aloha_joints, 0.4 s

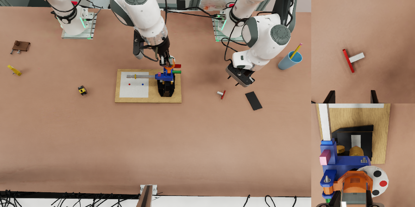R joints 45 24 8 -93 12 128 136, 410 77 281, -5 30 -95, -100 0 5, 37. L joints 74 -19 -88 -146 -31 141 58, 432 436 133, 0 -1 -100, -75 -66 1, 50. Camera 840 27 936, -32 0 -95, -1 100 0
[1.286, -0.328, -1.532, -2.555, -0.534, 2.455, 1.017, 0.57, 0.788, 0.414, 0.148, -1.621, 0.207, 2.237, 2.369, 0.42]

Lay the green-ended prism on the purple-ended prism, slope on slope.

[1.286, -0.328, -1.532, -2.555, -0.534, 2.455, 1.017, 0.57, 0.787, 0.407, 0.148, -1.630, 0.207, 2.240, 2.368, 0.00]
